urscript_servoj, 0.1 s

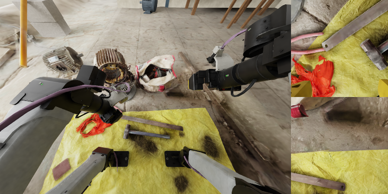R joints -12 76 96 -83 -7 -11, 273 -237 319, 46 3 -89, 2 -100 -2, 94. L joints -8 65 68 -79 4 36, 203 159 211, 22 -11 -97, -70 -71 -8, 60. Camera 53 7 582, 52 0 -85, 0 -100 0
servoj([-0.2035, 1.3335, 1.6816, -1.4523, -0.1236, -0.1901]) # right
rq_move(0) # right
servoj([-0.1360, 1.1389, 1.1922, -1.3858, 0.0774, 0.6355]) # left
rq_move(93) # left

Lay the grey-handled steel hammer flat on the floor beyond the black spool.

servoj([-0.3665, 1.1296, 1.0262, -1.3060, 0.0288, 0.8004]) # left
